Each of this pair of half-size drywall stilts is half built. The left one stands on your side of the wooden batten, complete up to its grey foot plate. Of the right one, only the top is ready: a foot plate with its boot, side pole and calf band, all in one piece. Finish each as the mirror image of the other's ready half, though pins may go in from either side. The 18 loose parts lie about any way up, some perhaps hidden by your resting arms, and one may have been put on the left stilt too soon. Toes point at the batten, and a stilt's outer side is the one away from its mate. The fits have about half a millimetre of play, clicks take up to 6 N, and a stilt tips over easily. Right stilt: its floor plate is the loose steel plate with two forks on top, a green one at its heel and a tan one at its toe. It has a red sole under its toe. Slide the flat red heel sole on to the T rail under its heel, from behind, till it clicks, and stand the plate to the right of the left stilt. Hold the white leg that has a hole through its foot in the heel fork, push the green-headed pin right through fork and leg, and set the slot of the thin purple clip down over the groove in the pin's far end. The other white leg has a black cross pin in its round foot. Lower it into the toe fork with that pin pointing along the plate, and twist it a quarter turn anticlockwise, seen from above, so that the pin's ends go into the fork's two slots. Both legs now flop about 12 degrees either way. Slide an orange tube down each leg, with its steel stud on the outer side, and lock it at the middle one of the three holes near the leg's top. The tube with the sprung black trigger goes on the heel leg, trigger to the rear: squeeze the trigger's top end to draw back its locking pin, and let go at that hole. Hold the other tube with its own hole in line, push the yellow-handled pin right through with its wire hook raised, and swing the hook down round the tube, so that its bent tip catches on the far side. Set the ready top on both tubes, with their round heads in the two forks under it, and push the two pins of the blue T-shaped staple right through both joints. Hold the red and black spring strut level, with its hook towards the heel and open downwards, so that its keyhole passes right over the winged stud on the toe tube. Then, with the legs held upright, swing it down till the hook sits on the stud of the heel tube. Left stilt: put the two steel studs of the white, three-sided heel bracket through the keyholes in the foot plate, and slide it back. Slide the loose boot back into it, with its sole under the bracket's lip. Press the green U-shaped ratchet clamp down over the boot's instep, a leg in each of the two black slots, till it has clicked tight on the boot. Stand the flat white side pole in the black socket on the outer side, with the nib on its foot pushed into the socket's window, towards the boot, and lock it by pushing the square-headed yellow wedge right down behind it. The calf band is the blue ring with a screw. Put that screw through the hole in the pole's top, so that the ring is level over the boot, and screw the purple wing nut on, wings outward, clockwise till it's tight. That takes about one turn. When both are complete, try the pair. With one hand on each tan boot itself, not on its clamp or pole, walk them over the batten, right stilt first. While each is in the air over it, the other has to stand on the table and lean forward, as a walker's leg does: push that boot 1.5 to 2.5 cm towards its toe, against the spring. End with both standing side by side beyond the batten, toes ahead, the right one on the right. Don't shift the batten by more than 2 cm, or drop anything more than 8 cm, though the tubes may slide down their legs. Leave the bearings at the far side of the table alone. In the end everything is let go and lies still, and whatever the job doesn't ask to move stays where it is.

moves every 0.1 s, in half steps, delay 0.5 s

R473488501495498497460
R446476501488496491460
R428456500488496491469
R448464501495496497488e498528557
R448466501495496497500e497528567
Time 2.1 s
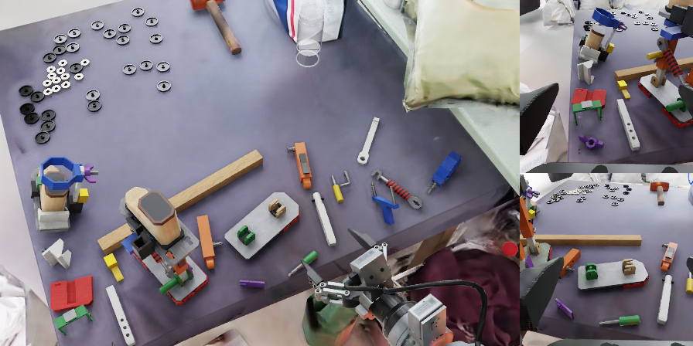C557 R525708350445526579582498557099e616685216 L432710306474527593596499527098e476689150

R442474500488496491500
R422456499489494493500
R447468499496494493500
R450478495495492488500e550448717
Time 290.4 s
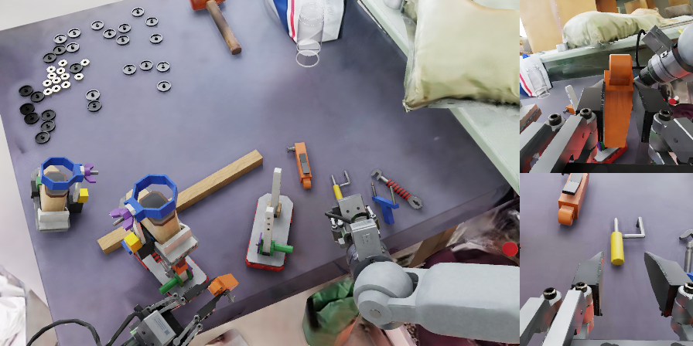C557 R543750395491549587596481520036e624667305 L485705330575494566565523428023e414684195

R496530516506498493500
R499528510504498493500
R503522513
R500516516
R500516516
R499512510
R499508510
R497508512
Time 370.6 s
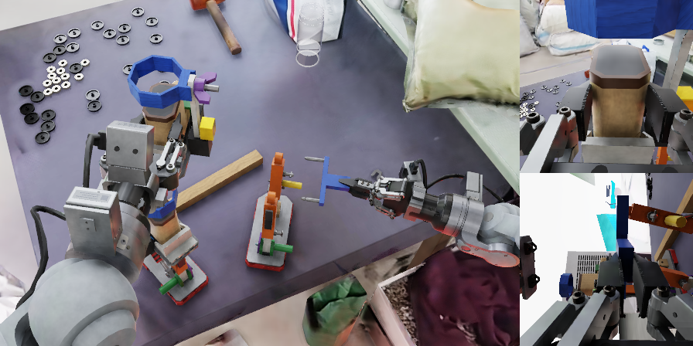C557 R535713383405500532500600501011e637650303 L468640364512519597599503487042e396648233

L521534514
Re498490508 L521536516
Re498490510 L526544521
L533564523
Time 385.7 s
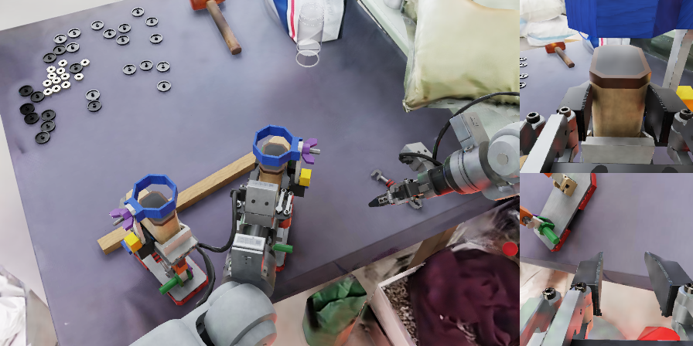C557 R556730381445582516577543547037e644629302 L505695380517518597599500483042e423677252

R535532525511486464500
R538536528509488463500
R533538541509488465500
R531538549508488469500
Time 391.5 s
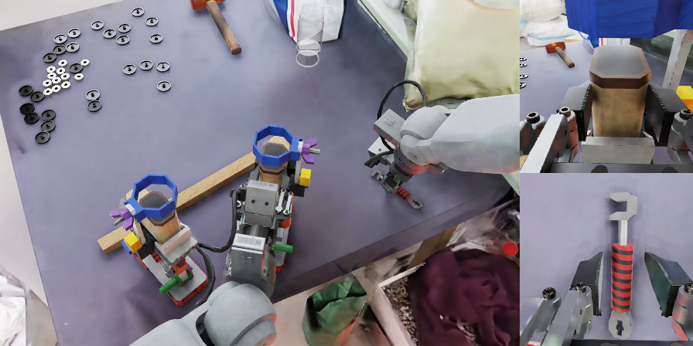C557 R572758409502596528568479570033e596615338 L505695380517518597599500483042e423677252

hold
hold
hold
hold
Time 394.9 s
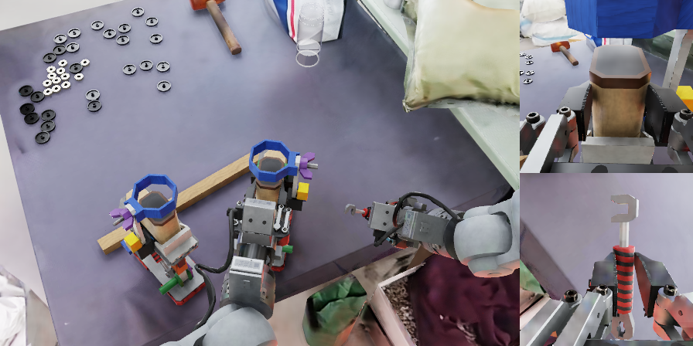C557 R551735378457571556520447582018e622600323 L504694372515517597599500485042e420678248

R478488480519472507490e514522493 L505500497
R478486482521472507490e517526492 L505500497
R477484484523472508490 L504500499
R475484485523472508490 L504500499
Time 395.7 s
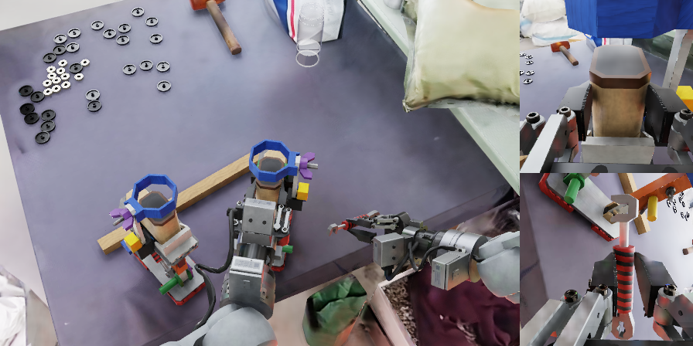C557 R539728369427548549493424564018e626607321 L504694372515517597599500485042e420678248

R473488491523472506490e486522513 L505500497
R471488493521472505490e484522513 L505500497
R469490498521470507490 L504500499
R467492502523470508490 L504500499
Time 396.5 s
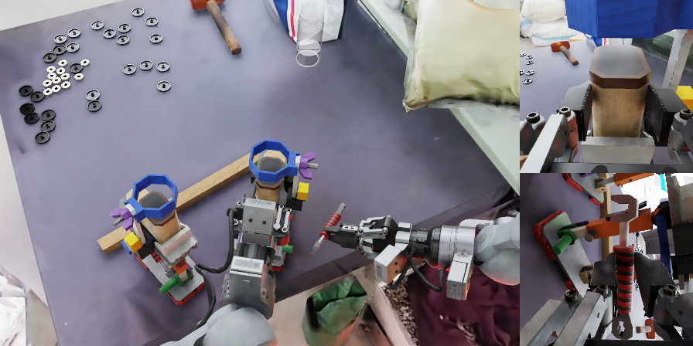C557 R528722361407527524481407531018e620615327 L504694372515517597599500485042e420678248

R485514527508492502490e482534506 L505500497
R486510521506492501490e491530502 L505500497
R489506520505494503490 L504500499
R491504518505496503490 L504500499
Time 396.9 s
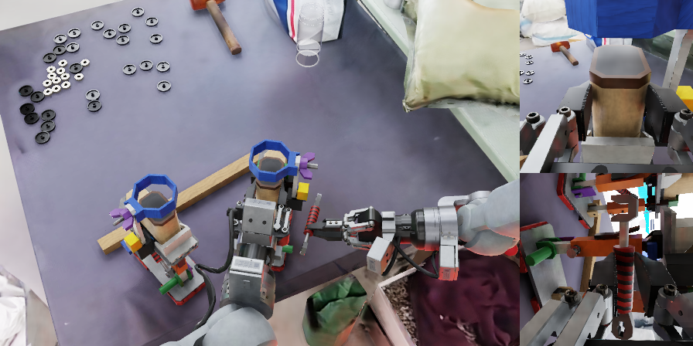C557 R520721363402520507481403512018e610620332 L504694372515517597599500485042e420678248

R492506515504496501490 L505500497
R493504513504496501490 L505500497
R491502512504496501490 L504500499
R491504510e503518497 L504500499
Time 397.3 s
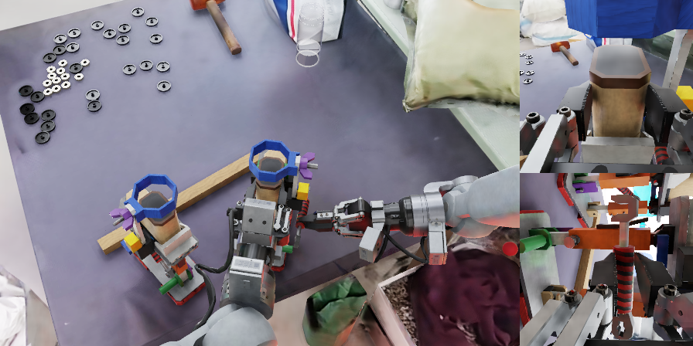C557 R517724368402518501482402506018e606626334 L504694372515517597599500485042e420678248

R494502507e507514496 L505500497
R499498504 L505500497
R501500502 L504500499
L504500499
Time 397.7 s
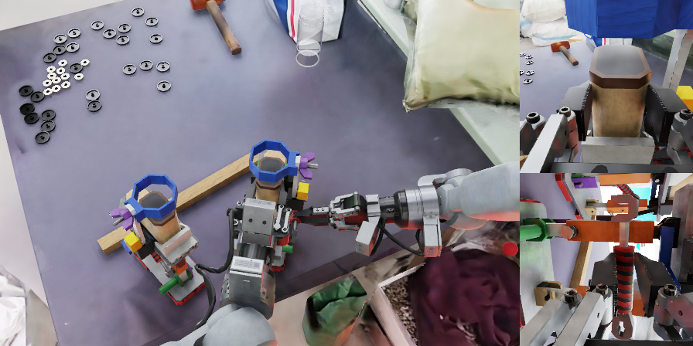C557 R515724371402517499483402503018e603629335 L504694372515517597599500485042e420678248

L505500497
L505500497
L504500499
L504500499
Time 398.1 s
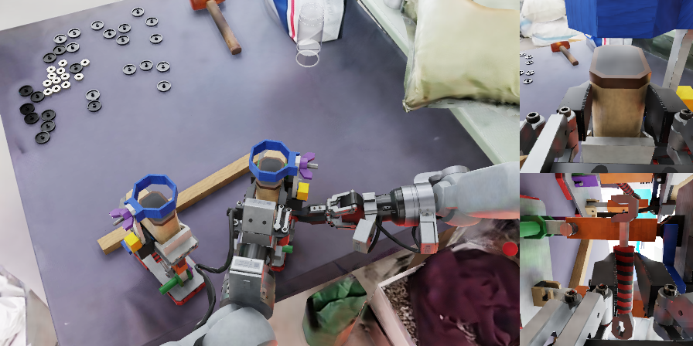C557 R514725372402517498483402502018e603630335 L504694372515517597599500485042e420678248

L505500497
L505500497
L504500499
L504500499
L505500497
L505500497
L504500499
L504500499
L505500497
L505500497
L504500499
L504500499
L505500497
L505500497
L504500499
L504500499
L505500497
R496502501501498488490 L505500497
R489504501503498474490 L504500499
R487496503502500478490 L504500499
R490492498501500490490 L505500497
R499500496 L505500497
L504500499
L504500499
L505500497
L505500497
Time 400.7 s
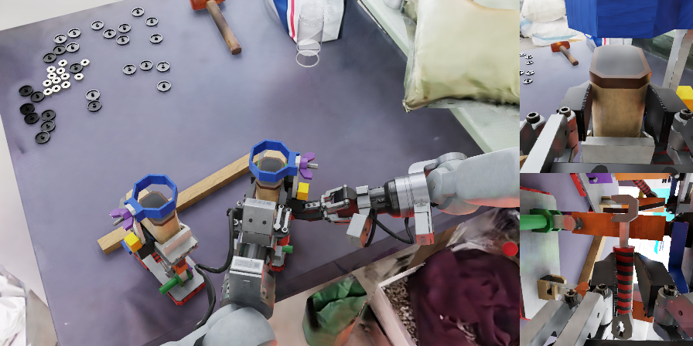C557 R513725372405530498470405501018e604623335 L504694372515517597599500485042e420678248

L504500499
L504500499
L505500497
L505500497
L504500499
L504500499
L505500497
L505500497
L504500499
L504500499
L505500497
L505500497
L504500499
L504500499
L505500497
L505500497
L504500499
L504500499
L505500497
R496500499 L505500497
R494500500499500498490 L504500499
R489500501 L504500499
R487498501 L505500497
R490500499 L505500497
R489498501 L504500499
R487498501 L504500499
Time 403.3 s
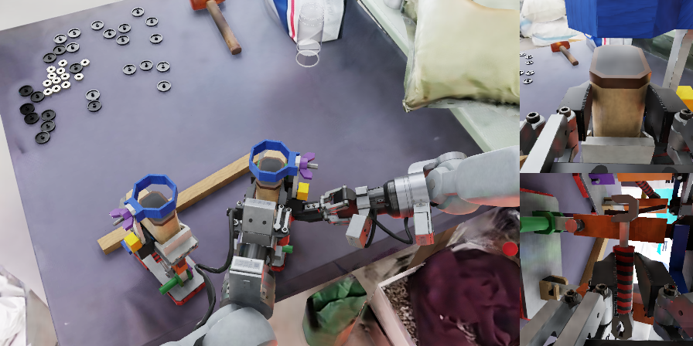C557 R513726372405532498468405501018e604622335 L504694372515517597599500485042e420678248

R488500499 L505500497
R487500501 L505500497
R487500501 L504500499
R487500501 L507500498
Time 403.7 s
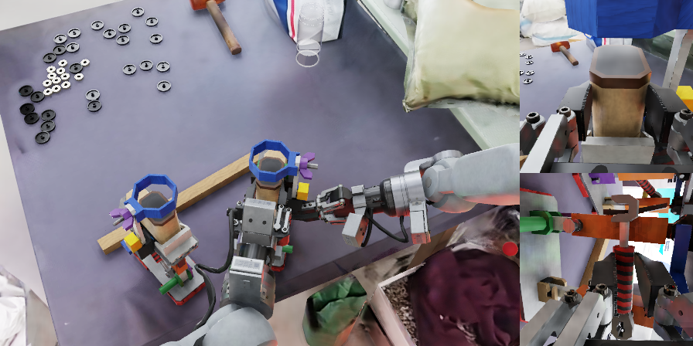C557 R511726373405532498468405501018e603622335 L504694372515517597599500485042e420678248

R500500500 L507500498
R500500500 L507500498
L507500498
L507500498
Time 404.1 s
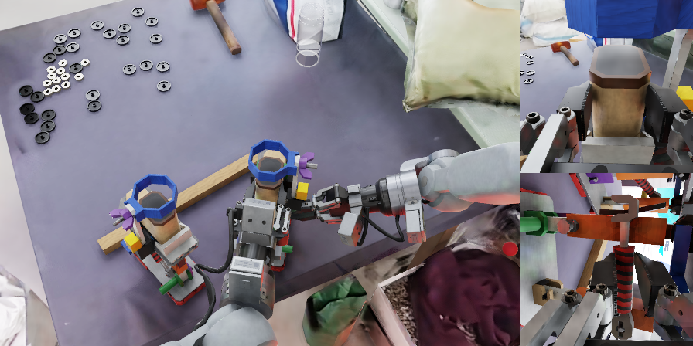C557 R509726373405532498468405501018e602622336 L504694372514517597599500485042e420678248

L507500498
R498498501499500506490 L507500498
R496494501496500509490 L507500498
R494496500497500505490 L504500499
R491498502
R489498503
R487496503
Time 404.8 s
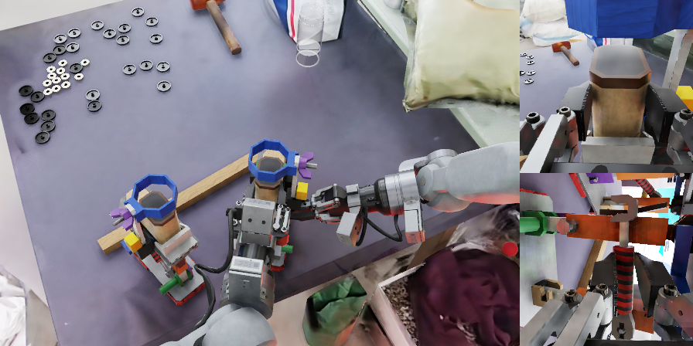C557 R509726373405532498468405502018e602622336 L504694372515517597599500485042e420677248

R487496503
R485496502
R487494501
R489494501
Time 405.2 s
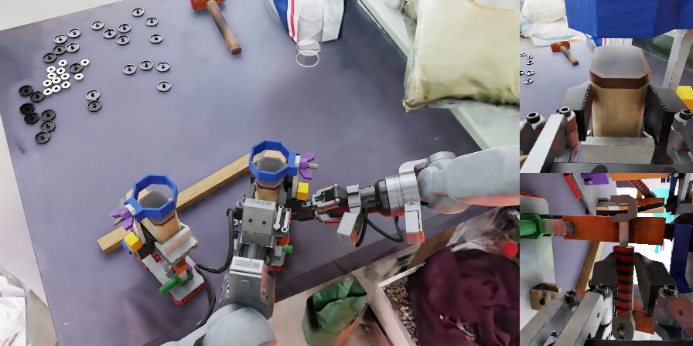C557 R509725373404529497471404503018e601624336 L504694372515517597599500485042e420677248

R491494502
R491494502
R491494502
R491494502
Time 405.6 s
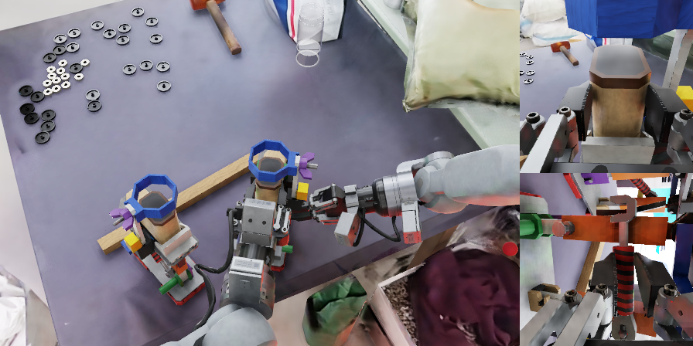C557 R508726373404529497471405504018e600624336 L504694372515517597599500485042e420678248

R491494502
R491494502
R496494501501496504490
R498494500501492504490
R500496500499490504490
R502496500499490506490
R504498501499492506490
R504498501499492504490
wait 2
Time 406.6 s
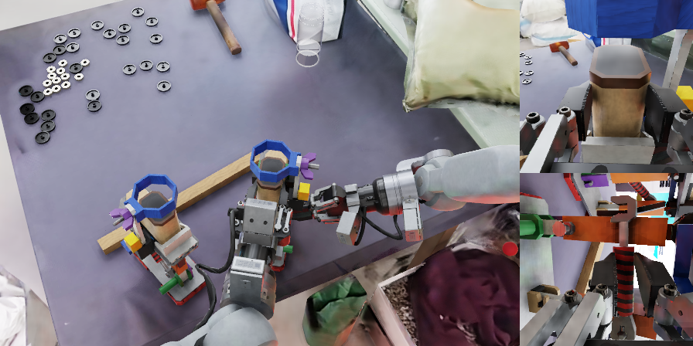C557 R508726373404528494472404503018e599626336 L504694372515517597599500485042e420678248

hold
hold
hold
R496500501
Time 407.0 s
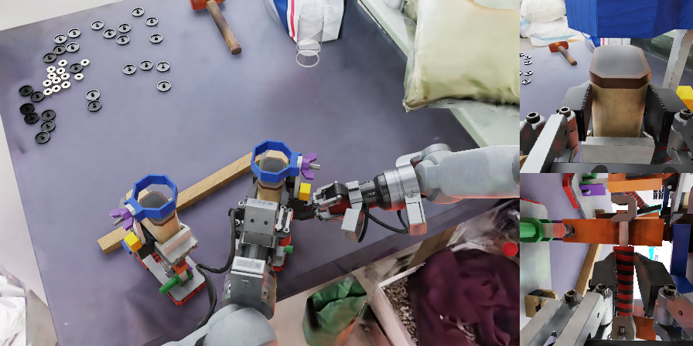C557 R509725373404525488474403502018e597629337 L505694372515517597599500484042e420678248

R494500500
R494500500500500498490
R493500502
R496498501
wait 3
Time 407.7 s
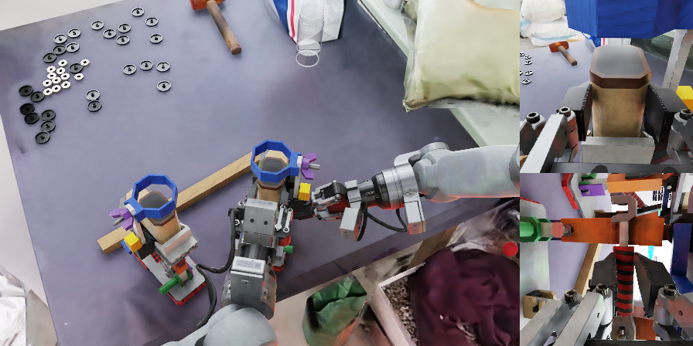C557 R508725373404525488474403502018e596629337 L504694372515517597599500485042e420678248

R500508502512500493490
R501514502526500488490
R504514501528500488490
R504512501525500492490
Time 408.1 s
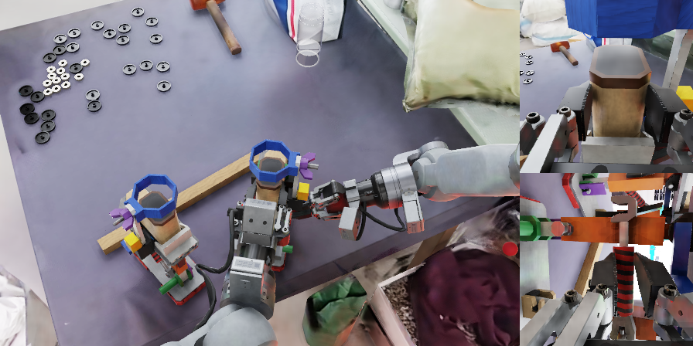C557 R508726373404526488474404502018e596628337 L504694372515517597599500485042e420678248

R504508501518502492490
R501508502518502494490
R501510504523500498490
R503510503521500499490
R502504500511500499490
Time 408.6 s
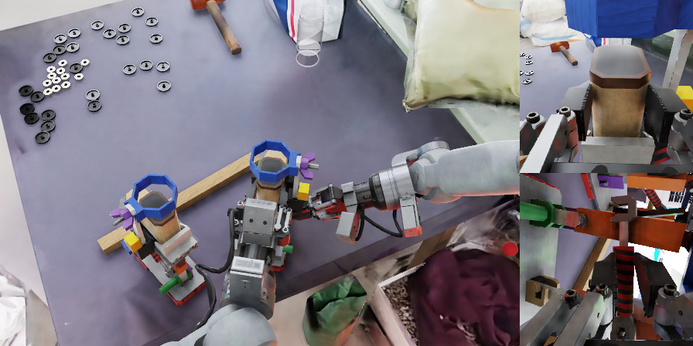C557 R508729373406535492467407486018e598624337 L504694372515517597599500485042e420678248

hold
hold
hold
hold
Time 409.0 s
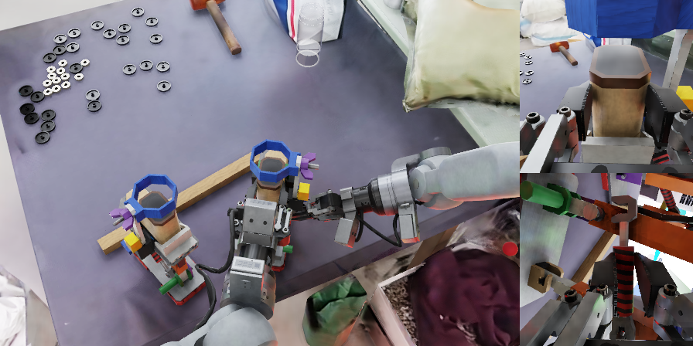C557 R508731374408539498463411474018e599622337 L504694372515517597599500485042e420678248

R503502503505496497490
R503508505512492495490
R502510507516496494490
R500510506517500496490
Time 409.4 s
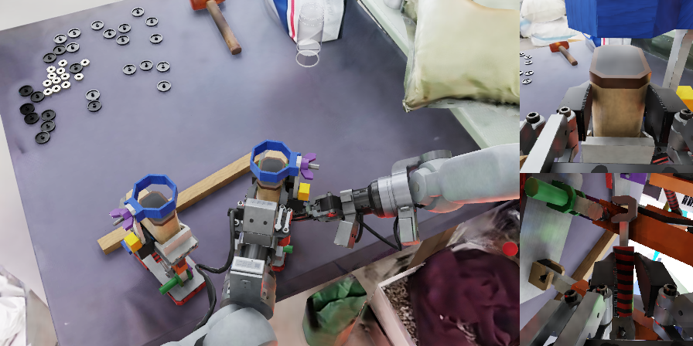C557 R508731374408539499463412470018e599622337 L504694372515517597599500485042e420678248

R501510504519500497490
R501510504519500497490
R500510506517500496490
R502510507517500498490
R501506504511500499490
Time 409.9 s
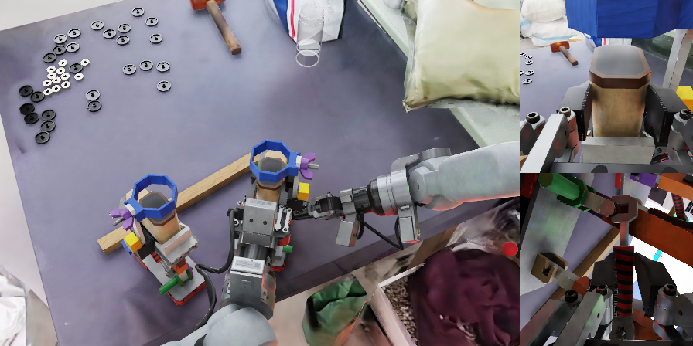C557 R509733375409542500461417461018e599621337 L504694372515517597599500485042e420678248

R501506502
R500500500500500500490
hold
hold
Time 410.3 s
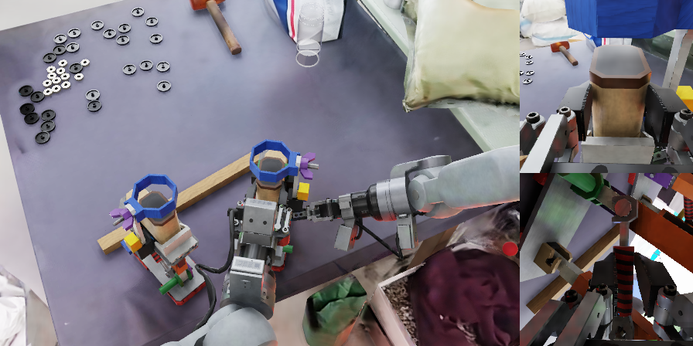C557 R509734376410543506460423450018e599621337 L504694372515517597599500485042e420678248

hold
R500500500500500500514 L500500498500500500514
R500500500500500500510 L500500498500500500510
R500502500500500500507 L498500500500498500507
L496498501
L496498501
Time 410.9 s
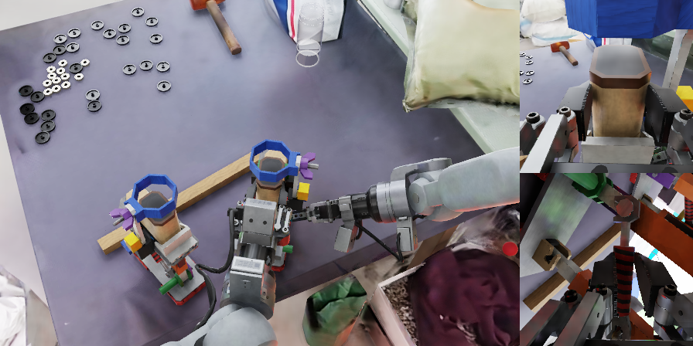C557 R509734376410543507460425448018e599621337 L504694372515517597599500485042e420678248

L496498501
R528490497 L490494473
R555478495 L488488443
R570482483500502498527 L487480437
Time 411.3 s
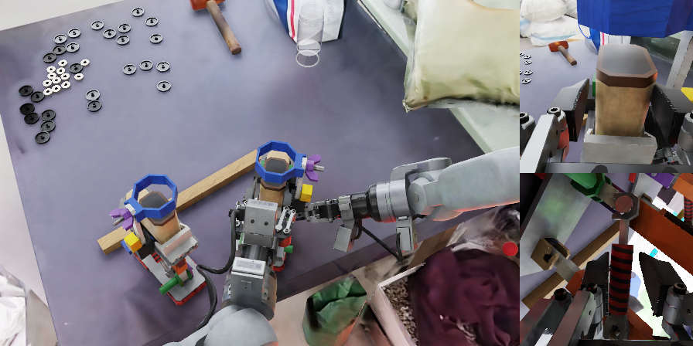C557 R508734376410543507460425448027e600620336 L505694372515517597599500484051e420678247

R567494465499500498527 L491470446
R555498460498500500519 L490466458
R544494466494504507505 L488454466500498498500e488502474
R538490464491508512500 L487438470e491502479
R538492464490510514500e551514472 L487426470501496496500
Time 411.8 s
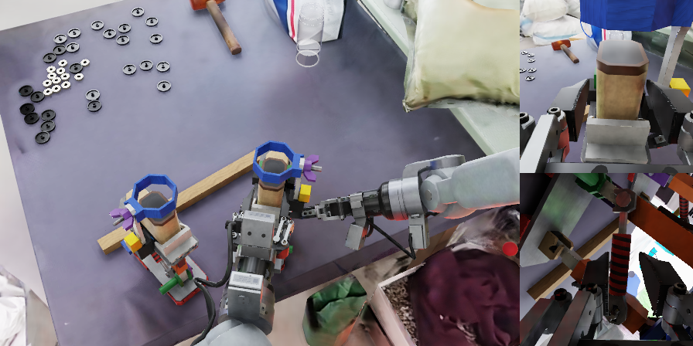C557 R515731376410543507460425447031e604618335 L504693365515518597599500485051e418678244

R525498473492506508500e536512478 L490446481
R508492484491508510500 L493444488
R499482487490510516500 L488436491
R504486483487512519500 L488416489
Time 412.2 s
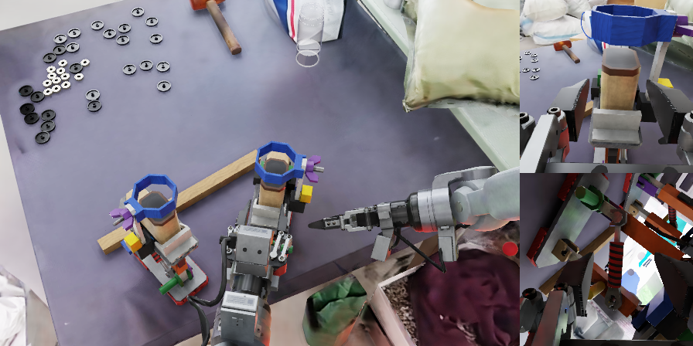C557 R525729369409540508462423449053e613616331 L502686357515518597599500485051e414677239

R503492488491508512500 L491442494502498499500e501500502
R499492489493508513500 L499444506e509502515
R496484491490510516500 L502440517
R500488485487512517500 L500418523504500501500
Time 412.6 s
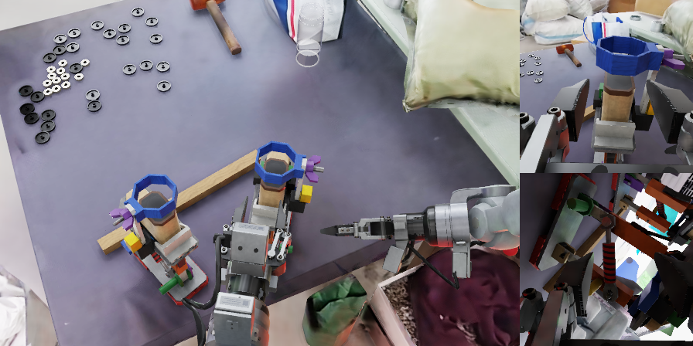C557 R529727365406533511466417456053e619618327 L501676353514519597599498486051e413676238

R498492491491508512500 L496444516
R496492491491506512500 L498448518
R493486494490510516500 L504442526501500504500e500458549
R494486492487512517500 L501422535e497440559
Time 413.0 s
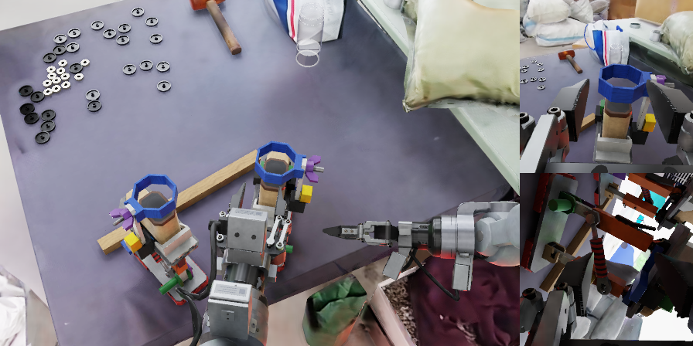C557 R529724363404523516473411464053e622622326 L501664352514519597599497486051e414675241

R496492491491508512500 L493448527
R494486490487510517500 L493480513
R492478492483516525500 L490498506e486472505
R489478485480516528500e515540483 L493498504e482466506
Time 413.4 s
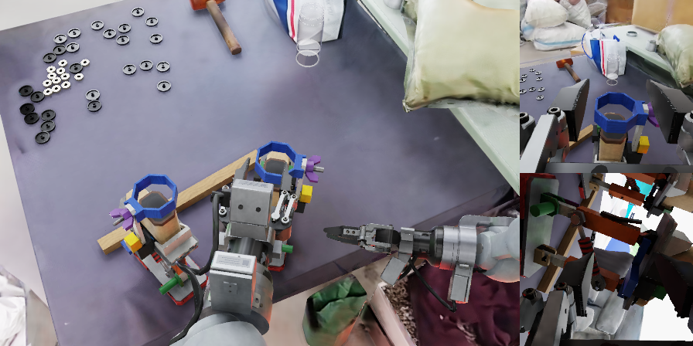C557 R529721362403514521481406472053e623625325 L503653356516518597599498484051e415671249

R487476484480516530500e515542481 L488496505
R488474491480520530500 L491500504
R486474488480518530500 L491498504
R484476483480516530500 L491498504e487476501
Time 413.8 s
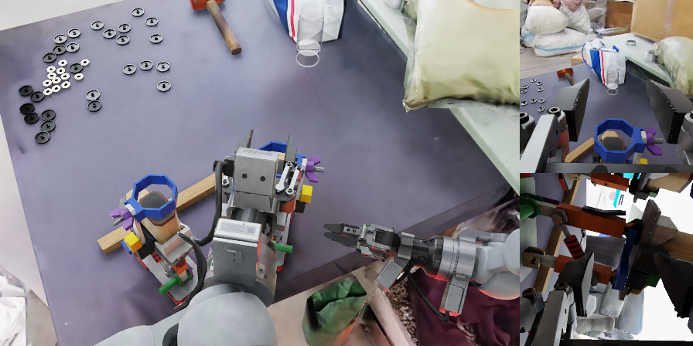C557 R528718361404503529491402481053e623629324 L504645359516517597599499484051e415664256

R486476484480518530500e509546480 L491498502e485472502
R486476484480518530500e513548472 L489496503
R490474489480518532500 L491498502
R488472489480518532500 L491498502
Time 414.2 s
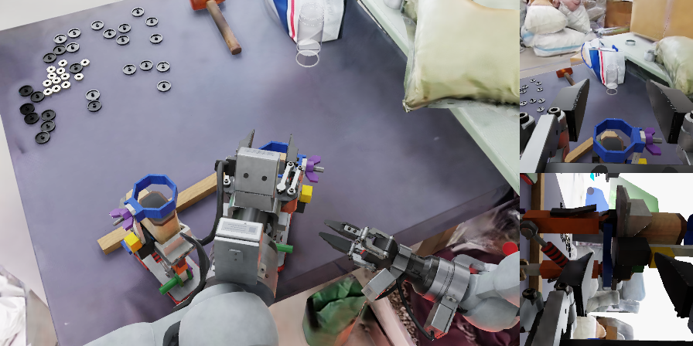C557 R526712360410488542510401494053e625637321 L504645359516517597599500484051e413660257

R483474485480516530500e502546478 L491498502
R483474485482516530500e505550470 L491498504e490484498
R488474489480518530500 L491498504e490482499
R486474488480518532500 L493498502
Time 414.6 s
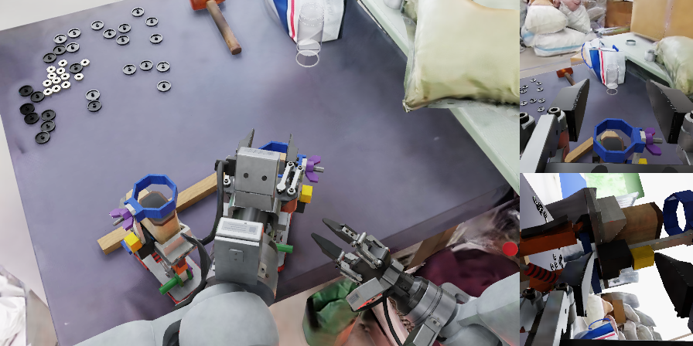C557 R524707357420476555531405504053e626645318 L504645359516517597599500484051e412657257

R485474486480518532500e506562454 L493500502
R488474489480518530500 L493500502
R490472491482518530500 L493498502
R490470491481518532500e497568439 L496498501
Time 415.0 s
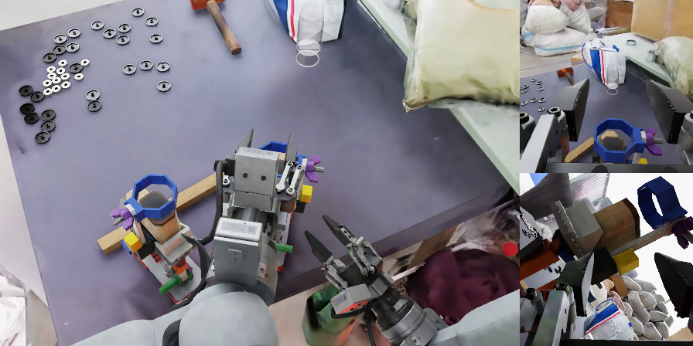C557 R521702356435468569552415510053e625654314 L504645359515517597599500484051e412656258

R490474489480520532500
R490474491480520530500
R488474491482518530500
R490474491481518532500e469570426 Le494490499
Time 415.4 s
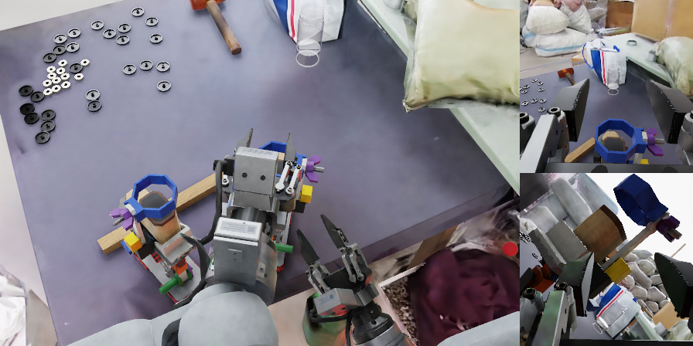C557 R519696354451466580570430513053e625665306 L503645359515517597599500485051e411655258

R488476491480518532500e460572422 Le494488499
R484476492480520532500
R481478493480520530500
R473478493482518530500e418564424
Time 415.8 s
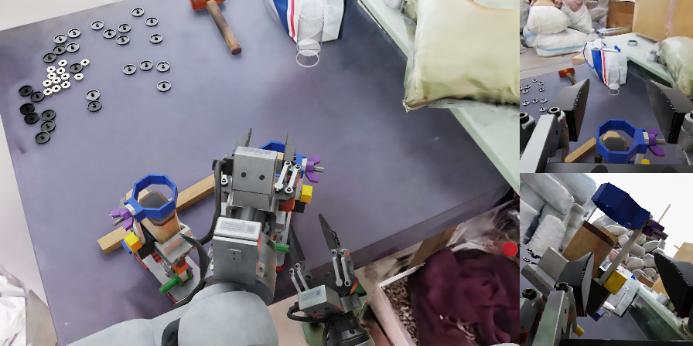C557 R516691352470469590585448510053e621678295 L503645360515517597599500485051e411654258

R469482492481518532500e408560417
R481492495487510519500e441530464 Le497498497
R496498501497504505500
hold
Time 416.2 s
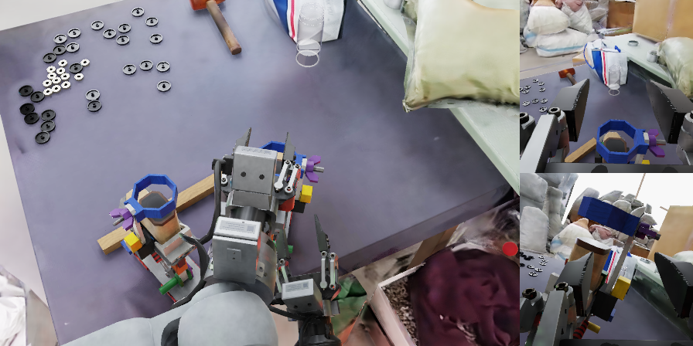C557 R513686350489477597595469504053e612692281 L503645360515517597599500485051e411653258

hold
hold
hold
hold
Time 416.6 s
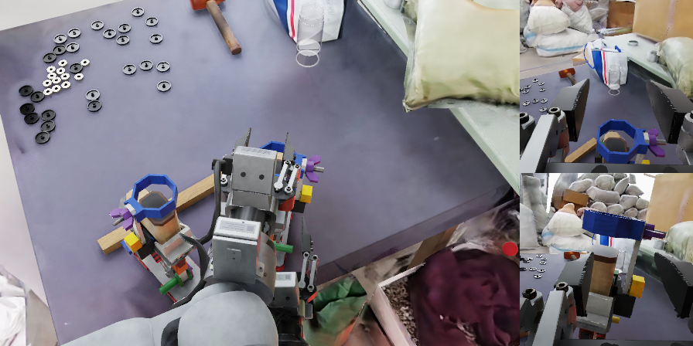C557 R509683349501486599599485497053e598701271 L503645360515517597599500485051e411653258

hold
R524494510
R545490520
R550488523e545490462
R528492513e523502444
R531498510
R530496514
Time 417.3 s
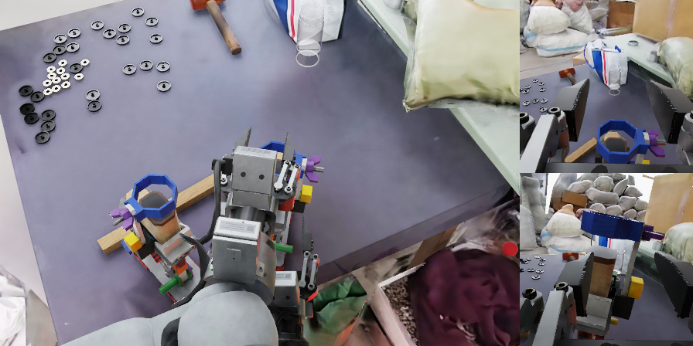C557 R510683349501486599599485496053e599701271 L503645360515517597599500485051e410653258

R528494513e517498457
R520494509e508502442
R523500508
R520498509
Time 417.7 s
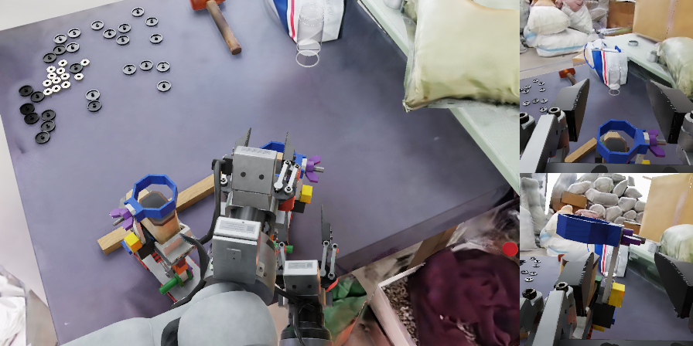C557 R516681353501485599599485497053e605700266 L503645360515517597599500485051e410653258

R517498506e504500462
R515498506e502500451
R519500507
R513498505
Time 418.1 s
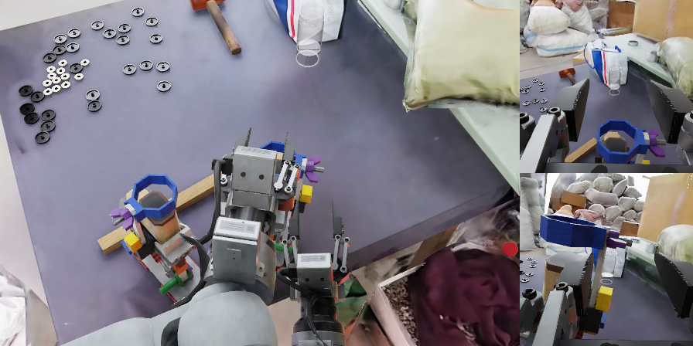C557 R521680355501485599599485497053e608699259 L503645360515517597599500485051e410653258

R506500501
hold
hold
hold
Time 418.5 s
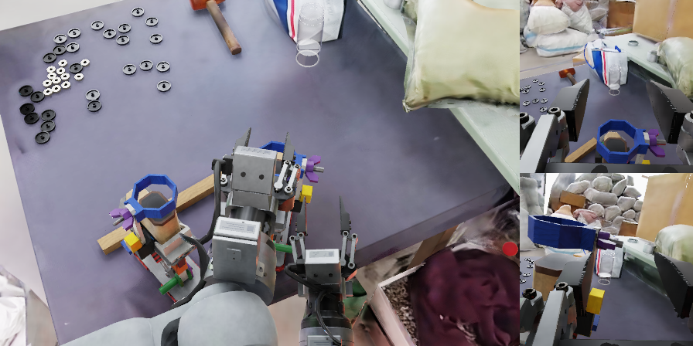C557 R523680356501485599599485497053e609699254 L503645360515517597599500485051e410653258

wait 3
R500500500486494505500
R500502502472490512500 L498498500500502502500
R502492500469490515500 L498498500
R502490500469488515500 L500498500
R502490499470488513500
R504488499470490513500e492504483
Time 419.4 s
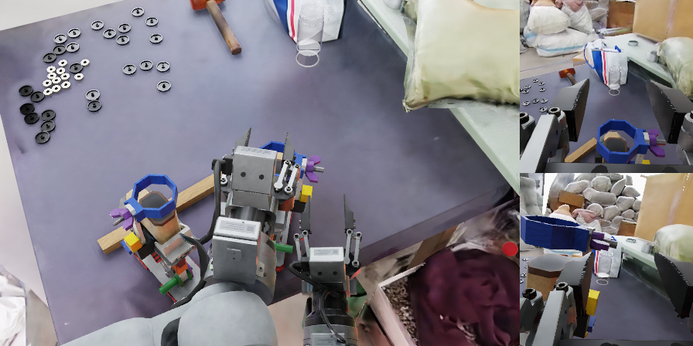C557 R524680357501488599599485498053e609699253 L503645360515517597599500485051e410653258

R504490501469490515500e484506490
R503488503471490515500
R501490504472492513500
R498492508471494515500e469514533
